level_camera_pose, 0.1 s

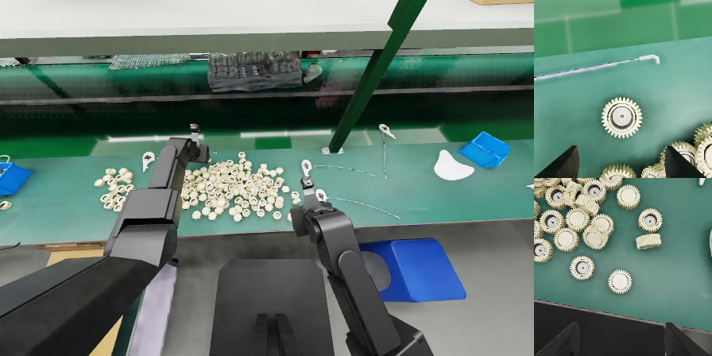R 105 485 160, -12 87 48, 97 1 23, 50. L -273 582 437, 3 90 43, 100 0 -8, 49. Base. Camera 645, 0 87 50, 100 0 0
R526621290488587548597501523050 L432646359503590543600500492049 B500500500

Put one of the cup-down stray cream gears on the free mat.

R526627289483589543594501534050 L432646359503590544600500493050
